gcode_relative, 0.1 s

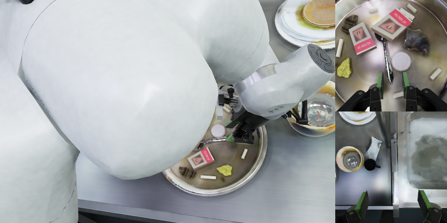R 346 -353 384, 44 1 -90, 3 -100 0, 88. L 403 110 12, -1 57 -82, 98 15 10, 36. Camera 4 1 721, 51 35 -78, 20 -94 -28

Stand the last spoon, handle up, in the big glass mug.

T1 G91 G1 X0.0 Y0.0 Z0.0 A0.0 B0.0 C0.0 S87.6
T2 G91 G1 X0.0 Y1.4 Z-2.1 A0.2 B-0.1 C-0.1 S35.6
